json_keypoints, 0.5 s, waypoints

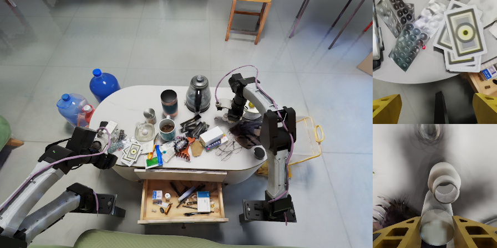R 431 -250 53, 0 5 -100, 97 -24 -1, 26. L 178 310 115, 38 -18 -91, -42 -91 0, 66. Camera -106 -44 901, 50 3 -87, 4 -100 -1
{"right": {"points": [430.4, -256.5, 173.0, 408.5, -244.7, 53.4, 453.4, -256.0, 53.0]}, "left": {"points": [132.9, 331.1, 223.8, 159.7, 271.0, 114.6, 196.1, 348.9, 114.6]}}

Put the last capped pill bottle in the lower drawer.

{"right": {"points": [429.3, -258.7, 183.2, 411.5, -246.6, 63.5, 450.3, -256.6, 63.4]}, "left": {"points": [132.2, 331.1, 223.3, 159.4, 270.8, 114.2, 196.2, 349.1, 114.4]}}
